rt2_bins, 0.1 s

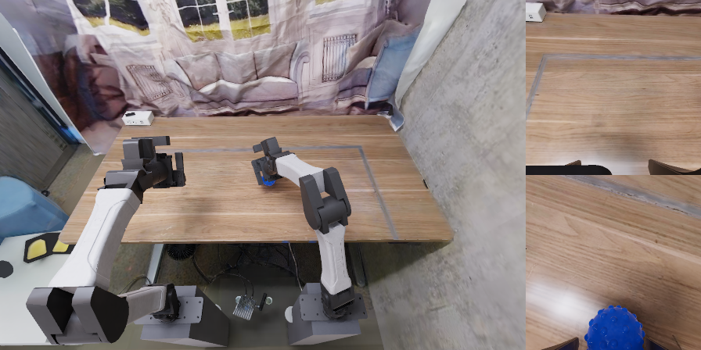R 472 -72 34, 53 19 -83, 35 -94 1, 73. L 337 249 224, 75 -1 -66, 1 -100 3, 74. Camera -113 -40 814, 62 -1 -79, -2 -100 -1

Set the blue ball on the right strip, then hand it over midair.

0 129 129 126 128 128 128 2 128 128 128 128 128 128 1
